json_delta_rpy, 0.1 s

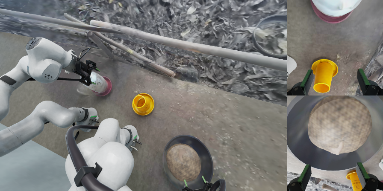R -23 -700 207, 33 23 -92, -62 78 -3, 91. L 319 73 320, 2 -14 -99, 99 15 0, 90. Camera 229 -436 929, 13 25 -96, 37 -91 -19

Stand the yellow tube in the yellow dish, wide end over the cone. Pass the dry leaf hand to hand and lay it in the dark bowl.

{"right": {"rotation": {"roll": 0.1, "pitch": -0.2, "yaw": 0.1}}, "left": {"grip": 1.00}}
